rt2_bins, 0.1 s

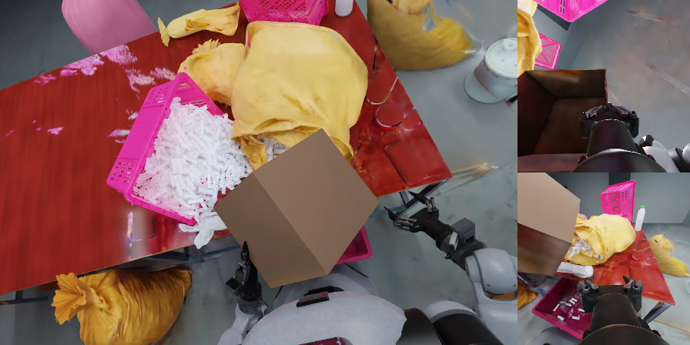R 304 -316 152, 79 25 -56, 29 -96 -3, 90. L 264 133 348, 60 -27 75, -47 64 60, 5. Camera 158 -30 1056, 37 12 -92, -22 -95 -21

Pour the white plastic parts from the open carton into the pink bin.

0 128 128 128 128 128 128 0 128 128 128 128 128 128 254
